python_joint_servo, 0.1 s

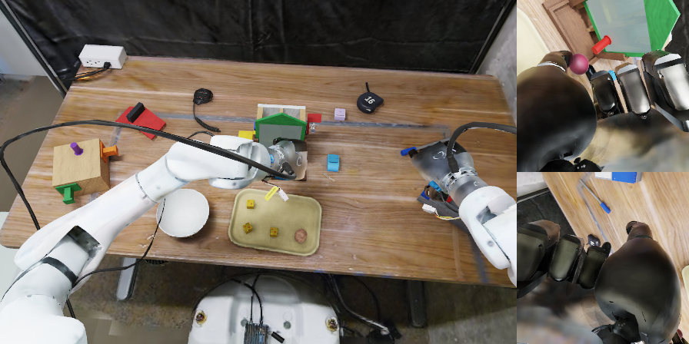R joints -95 -59 33 -149 -59 -3 47, 437 -325 239, 29 -22 -93, -95 -15 -26, 36, tips 3 -135 244, 3 -180 244, 13 -139 144, 30 -147 140, 45 -146 122. L joints 21 36 48 -121 69 -38 -56, 494 -8 155, 49 28 -83, 47 -88 -1, 21, tips -38 144 237, -39 174 237, -17 145 149, 0 151 138, 18 158 128. Camera 38 19 900, 52 2 -86, 4 -100 0
right.servo_j([-1.659, -1.029, 0.572, -2.593, -1.023, -0.048, 0.818])
right.gripper.move(0.036)
right.move_thumb(0.003, -0.135, 0.244)
right.move_index(0.003, -0.180, 0.244)
right.move_middle(0.013, -0.139, 0.144)
right.move_ring(0.030, -0.147, 0.140)
right.move_little(0.045, -0.146, 0.122)
left.servo_j([0.366, 0.625, 0.832, -2.119, 1.210, -0.665, -0.977])
left.gripper.move(0.021)
left.move_thumb(-0.038, 0.144, 0.237)
left.move_index(-0.039, 0.174, 0.237)
left.move_middle(-0.017, 0.145, 0.149)
left.move_ring(0.000, 0.151, 0.138)
left.move_little(0.018, 0.158, 0.128)

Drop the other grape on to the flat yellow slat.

right.gripper.move(0.038)
right.move_index(0.003, -0.179, 0.244)
left.servo_j([0.246, 0.586, 0.778, -2.047, 1.087, -0.726, -1.044])
left.gripper.move(0.020)
left.move_thumb(-0.038, 0.143, 0.237)
left.move_index(-0.039, 0.175, 0.237)
